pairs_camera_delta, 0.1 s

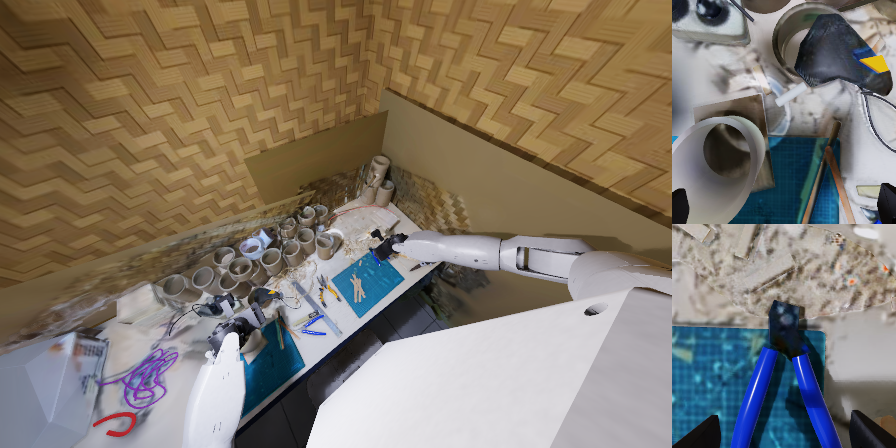R 226 143 978, -21 31 93, 78 -52 35, 60. L -310 329 643, -24 24 94, 81 -48 33, 89. Base. Head -35 56. Camera 944, 0 -57 -82

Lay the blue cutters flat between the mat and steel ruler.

R: position x=+1 y=+0 z=+1 rotation rx=+0.1 ry=+0.0 rz=-0.2 grip=+1 | L: position x=+0 y=+0 z=+0 rotation rx=+0.1 ry=+0.0 rz=+0.0 | base forward=+0 left=+0 turn_left=+0.0 | head pan=+0.0 tilt=+0.1
